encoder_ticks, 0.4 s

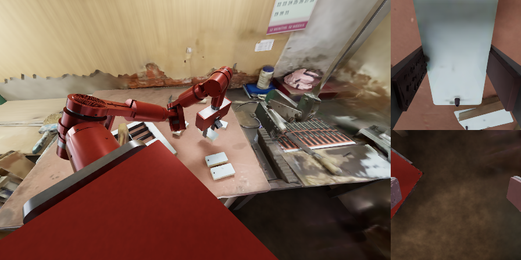R joints 165 -53 -104 -110 85 149 18, 369 -404 144, 22 4 -97, 61 -79 10, 94. L joints -141 -84 138 -111 -52 138 19, 439 296 86, 1 12 -99, -100 4 -1, 48. Torso joints 578. Base. Head 46 47. Camera 95 42 559, 48 48 -74, 71 -70 1
3930,1446,864,791,3018,3740,2251,94,449,1090,3619,788,1459,3617,2259,48,578,0,0,2048,2568,2583

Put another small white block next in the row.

3930,1446,864,791,3018,3740,2251,94,449,1042,3619,847,1442,3613,1804,6,578,0,0,2048,2568,2583
